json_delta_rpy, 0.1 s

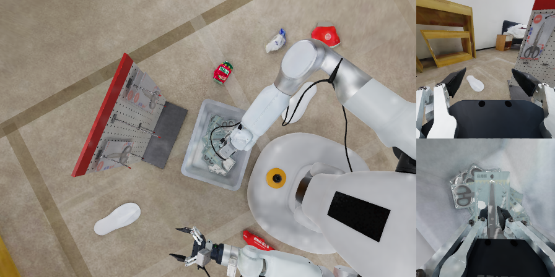R 390 -33 97, 16 24 -96, 90 -42 5, 18. L 451 365 394, 98 18 -11, 18 -98 0, 95. Camera 465 -18 1184, 1 -4 -100, -93 -37 0

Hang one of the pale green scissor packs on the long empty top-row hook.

{"right": {"position": {"x": 1.4, "y": 1.2, "z": 11.3}, "rotation": {"roll": 2.0, "pitch": -0.4, "yaw": -0.8}, "grip": 0.05}}
